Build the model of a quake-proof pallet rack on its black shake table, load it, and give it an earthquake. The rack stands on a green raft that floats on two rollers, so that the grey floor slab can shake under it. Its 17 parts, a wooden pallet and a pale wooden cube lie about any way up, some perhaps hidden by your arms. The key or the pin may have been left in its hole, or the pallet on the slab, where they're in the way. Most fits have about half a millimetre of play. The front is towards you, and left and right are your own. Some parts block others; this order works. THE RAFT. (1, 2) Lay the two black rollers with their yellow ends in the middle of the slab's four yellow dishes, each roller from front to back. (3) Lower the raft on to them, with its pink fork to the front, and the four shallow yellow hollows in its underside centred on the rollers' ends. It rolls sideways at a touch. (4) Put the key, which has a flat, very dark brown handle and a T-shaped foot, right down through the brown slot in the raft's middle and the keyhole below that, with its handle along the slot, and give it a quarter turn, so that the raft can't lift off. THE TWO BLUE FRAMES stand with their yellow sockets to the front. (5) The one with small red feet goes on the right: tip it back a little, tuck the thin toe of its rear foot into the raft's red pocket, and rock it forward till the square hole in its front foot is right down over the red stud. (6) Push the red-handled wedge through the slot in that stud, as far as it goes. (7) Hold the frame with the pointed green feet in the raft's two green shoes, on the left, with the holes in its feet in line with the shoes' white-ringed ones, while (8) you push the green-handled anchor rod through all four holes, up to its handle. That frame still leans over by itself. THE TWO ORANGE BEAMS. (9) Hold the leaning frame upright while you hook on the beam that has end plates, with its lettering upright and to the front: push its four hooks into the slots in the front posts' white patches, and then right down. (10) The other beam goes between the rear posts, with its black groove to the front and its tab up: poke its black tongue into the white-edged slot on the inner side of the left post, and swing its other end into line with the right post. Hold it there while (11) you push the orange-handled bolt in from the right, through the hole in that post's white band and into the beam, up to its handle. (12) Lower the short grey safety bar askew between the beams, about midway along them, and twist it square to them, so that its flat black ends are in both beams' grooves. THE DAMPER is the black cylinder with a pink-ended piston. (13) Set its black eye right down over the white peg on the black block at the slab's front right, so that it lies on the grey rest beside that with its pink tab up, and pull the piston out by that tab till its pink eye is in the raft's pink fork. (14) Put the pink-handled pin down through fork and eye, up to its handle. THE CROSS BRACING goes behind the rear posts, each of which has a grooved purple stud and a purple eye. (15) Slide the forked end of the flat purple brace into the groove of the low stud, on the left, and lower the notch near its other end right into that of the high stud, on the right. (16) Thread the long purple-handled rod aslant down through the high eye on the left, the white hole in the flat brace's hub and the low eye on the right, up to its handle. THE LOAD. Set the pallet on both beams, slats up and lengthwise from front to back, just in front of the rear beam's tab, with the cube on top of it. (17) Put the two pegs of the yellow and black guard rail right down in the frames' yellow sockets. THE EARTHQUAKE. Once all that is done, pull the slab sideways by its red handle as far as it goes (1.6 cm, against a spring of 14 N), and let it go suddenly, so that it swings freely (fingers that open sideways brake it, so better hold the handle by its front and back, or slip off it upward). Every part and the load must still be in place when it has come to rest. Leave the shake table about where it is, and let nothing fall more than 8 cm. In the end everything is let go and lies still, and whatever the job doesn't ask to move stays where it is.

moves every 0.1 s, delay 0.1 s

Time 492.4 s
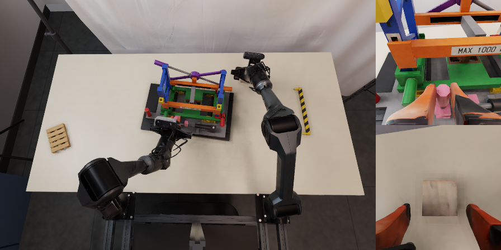C570 R561732392509587548598501479077 L480722335517549585598499481015

L499508499499506500490
L499507500499507500490
L499506500499506500490
L499505501500506500490
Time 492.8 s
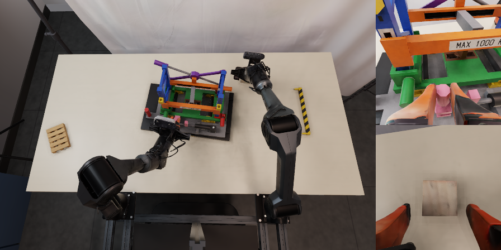C570 R561732392509587548598501479077 L480723335523549584597499475015

L499504501501506500490
L498505501501506500490
L498504501501506500490
L499505501500506500490
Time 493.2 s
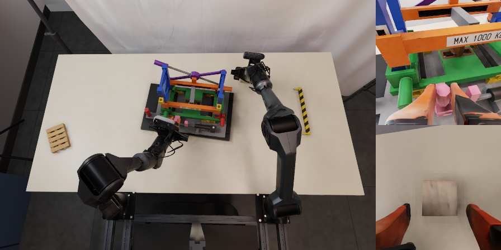C570 R561732392509587548598501479077 L480725335529549582595499467015

L499504501500506500490
L500504501500506499490
L501503500500506499490
L501503500500504500490
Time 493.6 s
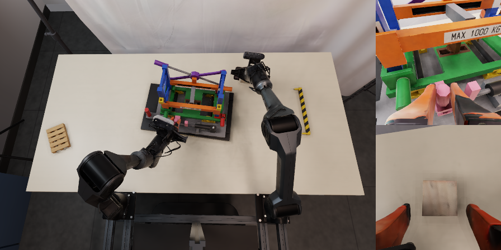C570 R561732392509587548598501479077 L481726335536549580591499459015

L500503500
L499503501
L498503501
L498503500
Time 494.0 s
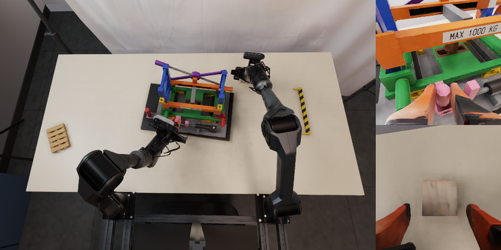C570 R561732392509587548598501479077 L481726335538548579590499457015

L498503501
L498503501
L498502501
L499501501
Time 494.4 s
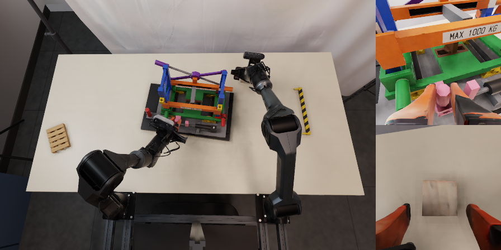C570 R561732392509587548598501479077 L481726335538548579590499457015

L500499500500500500490
L500499501500500500514
L500499501500500500514
L500499500500500500511
hold
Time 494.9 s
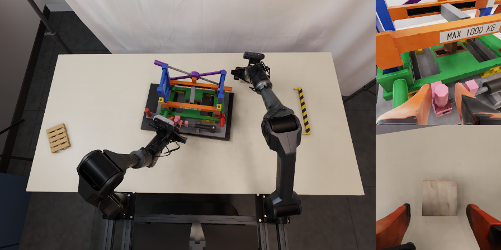C570 R561732392509587548598501479077 L481726335538548579590499456027

hold
hold
hold
hold
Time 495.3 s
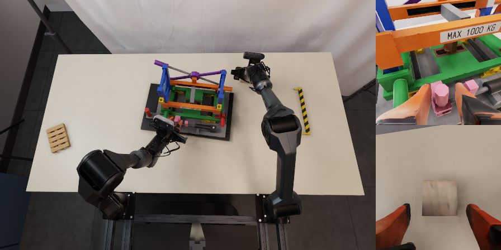C570 R561732392509587548598501479077 L481726335538548579590499456028

hold
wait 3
L497498494499500500500
L493498487498499500500
L489495480
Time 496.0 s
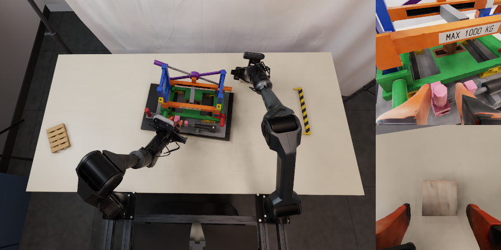C570 R561732392509587548598501479077 L481725334539548579590499456028

L486493475
L483492479
L480494484499499501500
L468498493497495501540
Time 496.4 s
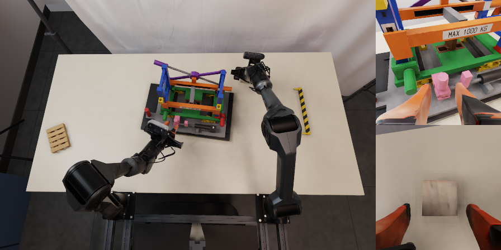C570 R561732392509587548598501479077 L477722328538549579591498458028

L457502500496492500540
L444506503495489500540
L437509503494488500537
L434512500493486500524
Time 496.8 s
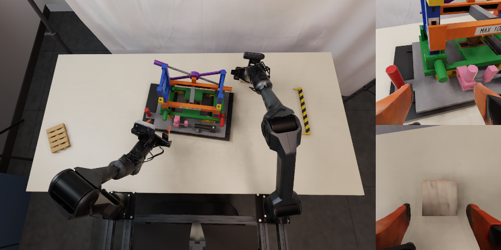C570 R561732392509587548598501479077 L461722328529552580595497468082

L434514498492486500508
L435516494492485500500
L437516492492485499500
L438518491491484499500
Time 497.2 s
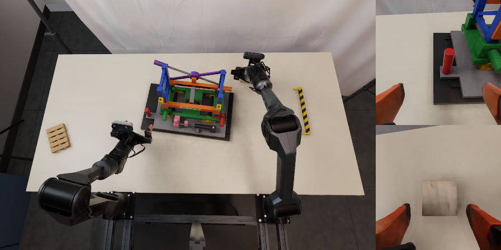C570 R561732392509587548598501479077 L441725329517557581598495483098

L438518492491484498500
L438518492491484498500
L438517492492485497500
L437516492493485497500
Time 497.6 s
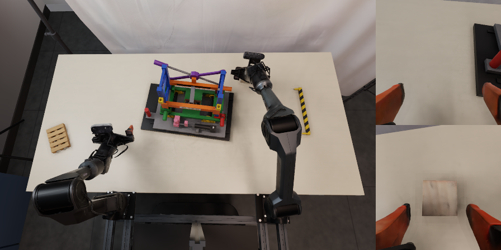C570 R561732392509587548598501479077 L417730327500564577600493507098

L436515491493486497500
L436515490493487498500
L435514489494488498500
L435513486495490499500
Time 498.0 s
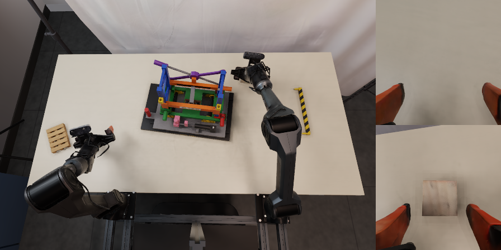C570 R561732392509587548598501479077 L394733325488569572597492525098

L434513485495491500500
L435512482495492501500
L435512481495492501500
L442511481495494502500
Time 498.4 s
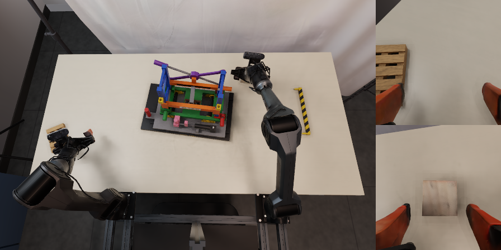C570 R561732392509587548598501479077 L371736320478571567593495536098

L447511481495495502500
L457511485495496502500
L464511487496497501500
L477509495498499501500
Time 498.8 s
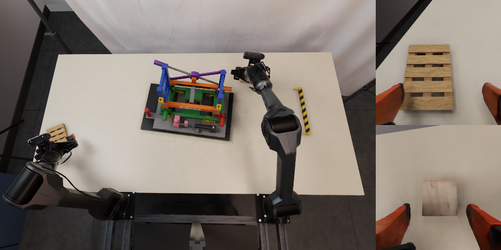C570 R561732392509587548598501479077 L353737314471573562591500542098

L487507500500501501500
L496506502
L499505502
L501504502
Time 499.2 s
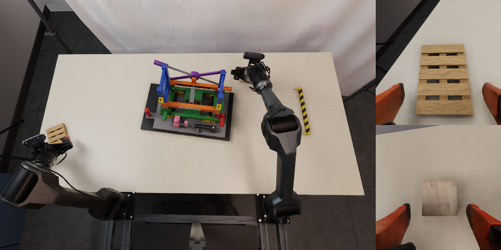C570 R561732392509587548598501479077 L348739314470573561591502542098

L501503502
L501503502
L501503502
L501502501
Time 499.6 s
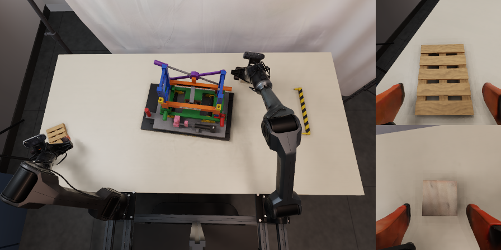C570 R561732392509587548598501479077 L348739314470573561591502542098

hold
hold
hold
L498505506
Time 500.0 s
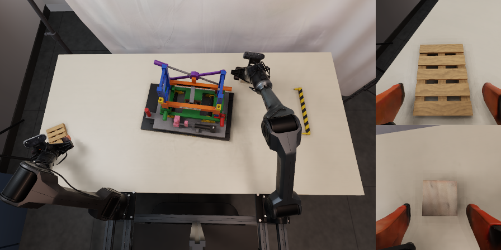C570 R561732392509587548598501479077 L348740314470573562591501542098

L497510512
L495514517
L495516519
L494514515
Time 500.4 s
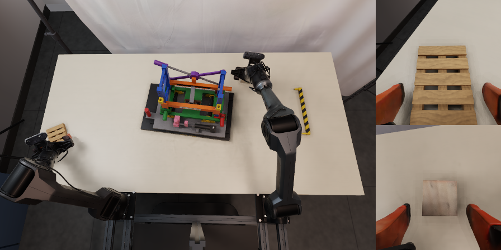C570 R561732392509587548598501479077 L347742317470573562590501543098

L494512511
L496506506
L499502504
L501500503
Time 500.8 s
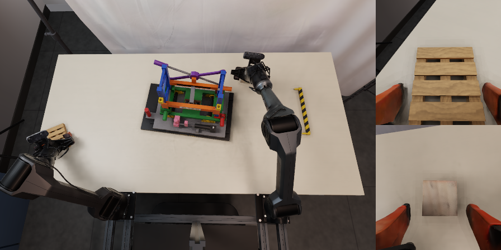C570 R561732392509587548598501479077 L345747320470573561590501543098

L502500503
L502500503500500500460
L502499502500500500460
L501499501500500500460
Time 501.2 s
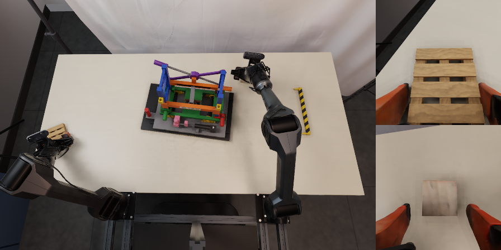C570 R561732392509587548598501479077 L345747320470573562590501543084

L501500500499500500460
L501500500500500500460
L501500499500500500460
hold
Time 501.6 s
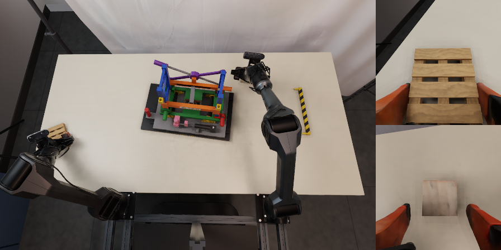C570 R561732392509587548598501479077 L345747321470573562591501542079

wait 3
L500491499
L500482500500500501490
L499474500
L500470500
L508472509498502502490
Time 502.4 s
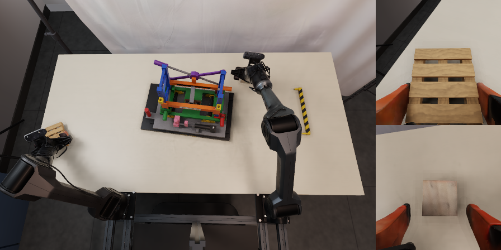C570 R561732392509587548598501479077 L345743321470572562590501543079

L515474519496504503490
L528471533496507506490
L535467542496508508490
L541462546497507510490
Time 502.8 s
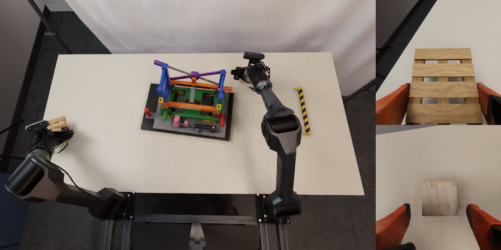C570 R561732392509587548598501479077 L352734327471574561593506537079

L544460546499506510490
L547458542501506510490
L549456539502505510490
L551455536504505510490
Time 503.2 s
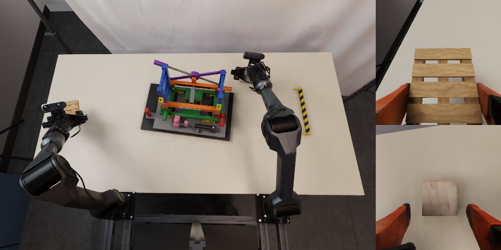C570 R561732392509587548598501479077 L368723342470572562595517527079

L553453533505504509490
L555452528507504507490
L557451525508504506490
L559451520508504505490
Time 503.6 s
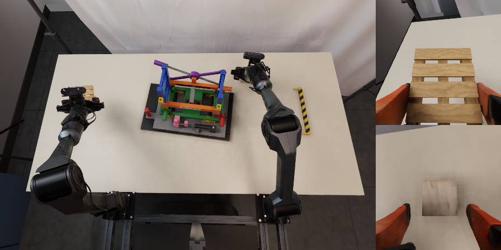C570 R561732392509587548598501479077 L388710353469566568595525520079

L560450516509504504490
L561450511509504502490
L562450507509504501490
L563451502509504499490
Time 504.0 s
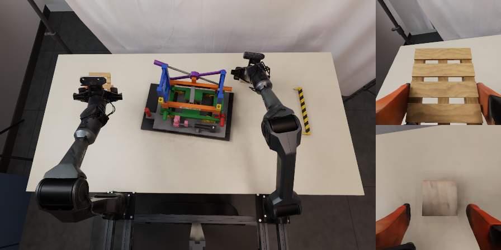C570 R561732392509587548598501479077 L410696358472559576595527514079

L563452498509504497490
L564454494508505495490
L565455492507505494490
L568461489504505493490
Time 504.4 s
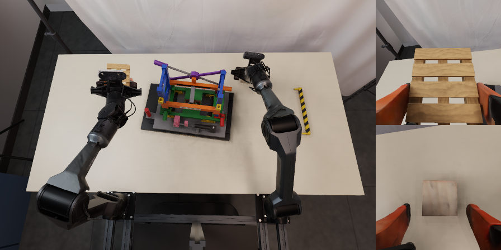C570 R561732392509587548598501479077 L432682358480553582597523509079

L569468488502506493490
L570475487499506492490
L572483487497507492490
L573498489493507492490
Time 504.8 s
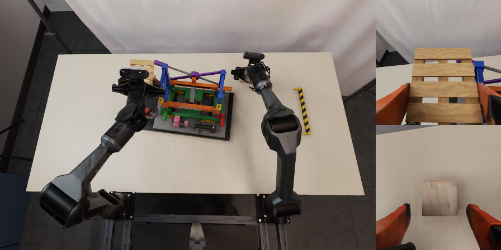C570 R561732392509587548598501479077 L456672354492553584599514501079

L574509491491507493490
L570526497489507493490
L568537501488506493490
L555546504488504494490
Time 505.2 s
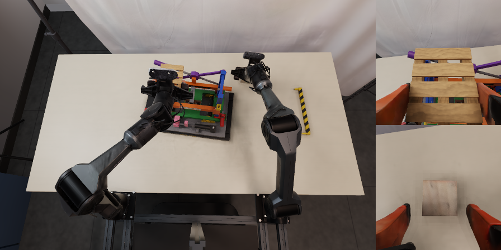C570 R561732392509587548598501479077 L481677351504562578600504491079

L545549505490503496490
L529547506493501498490
L518544506496501500490
L508536507
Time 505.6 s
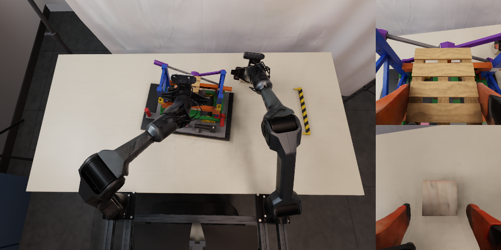C570 R561732392509587548598501479077 L494695352508572569599501488079

L502530509500500500490
L502521507
L504514505
L502507504
